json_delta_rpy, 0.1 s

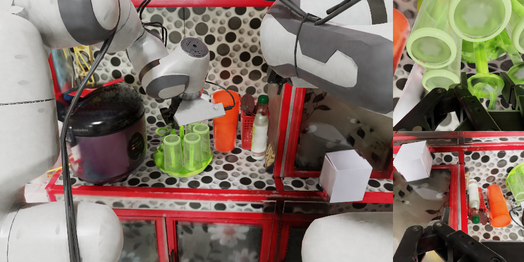R 354 -177 407, 49 0 -87, 2 100 2, 87. L 651 111 146, 43 19 -89, -43 90 -1, 43. Camera -308 -6 738, 84 6 -54, 5 -100 -2

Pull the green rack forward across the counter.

{"left": {"position": {"x": -4.7, "y": -1.3, "z": -0.1}, "rotation": {"roll": 0.0, "pitch": -0.1, "yaw": -1.2}, "grip": 0.04}}
